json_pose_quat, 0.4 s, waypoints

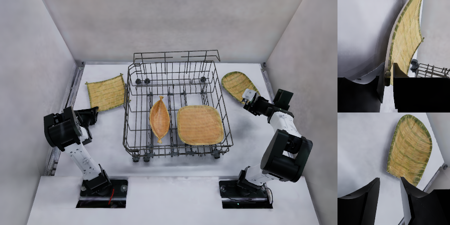R 377 -368 127, 74 45 -50, 67 -47 57, 32. L 399 413 24, 91 10 -39, 40 -9 91, 12. Camera -194 28 952, 53 -1 -85, 0 -100 1
{"right": {"position": [0.377, -0.368, 0.127], "rotation": [0.044, 0.700, 0.511, 0.496], "gripper": 0.032}, "left": {"position": [0.399, 0.413, 0.024], "rotation": [0.340, 0.597, 0.583, 0.434], "gripper": 0.012}}

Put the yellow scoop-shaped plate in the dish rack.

{"right": {"position": [0.422, -0.424, 0.096], "rotation": [0.244, 0.594, 0.624, 0.445], "gripper": 0.033}, "left": {"position": [0.362, 0.426, 0.021], "rotation": [0.311, 0.617, 0.576, 0.436], "gripper": 0.000}}
